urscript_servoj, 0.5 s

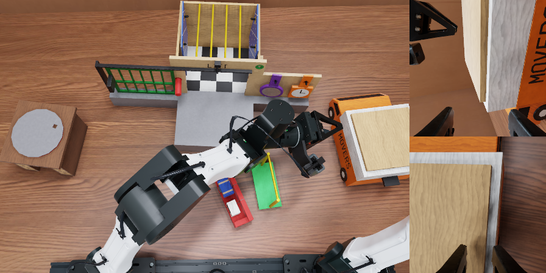R joints -46 110 98 -79 -21 -54, 292 -470 154, 24 25 -94, 16 -96 -21, 22. L joints -52 124 75 34 28 100, 301 -260 144, 14 -96 -23, -1 23 -97, 41. Camera 32 31 893, 33 0 -94, -2 -100 0
servoj([-0.8039, 1.9149, 1.7079, -1.3798, -0.3704, -0.9471]) # right
rq_move(194) # right
servoj([-0.9104, 2.1680, 1.3039, 0.5877, 0.4971, 1.7399]) # left
rq_move(142) # left

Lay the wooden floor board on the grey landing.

servoj([-0.8040, 1.9149, 1.7066, -1.3799, -0.3705, -0.9471]) # right
servoj([-0.9125, 2.1687, 1.2922, 0.5756, 0.5097, 1.7399]) # left
